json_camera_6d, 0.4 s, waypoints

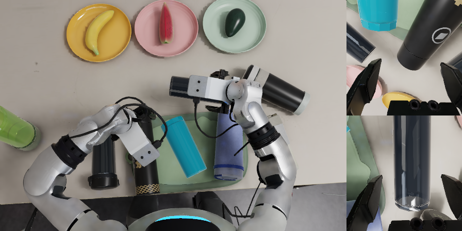R 100 -65 908, -39 -8 92, 14 -99 -3, 75. L -86 21 851, 21 6 98, -85 51 15, 79. Camera 939, 0 -27 -96
{"right": {"position": [0.100, -0.065, 0.908], "rotation": [-0.910, -0.123, -0.395, 0.145, -0.989, -0.027], "gripper": 0.075}, "left": {"position": [-0.086, 0.021, 0.851], "rotation": [0.490, 0.857, -0.163, -0.846, 0.512, 0.150], "gripper": 0.079}}

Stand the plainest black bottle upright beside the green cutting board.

{"right": {"position": [0.100, -0.065, 0.908], "rotation": [-0.910, -0.124, -0.395, 0.146, -0.989, -0.026], "gripper": 0.074}, "left": {"position": [-0.004, 0.044, 0.865], "rotation": [0.330, 0.808, -0.487, -0.865, 0.465, 0.186], "gripper": 0.078}}
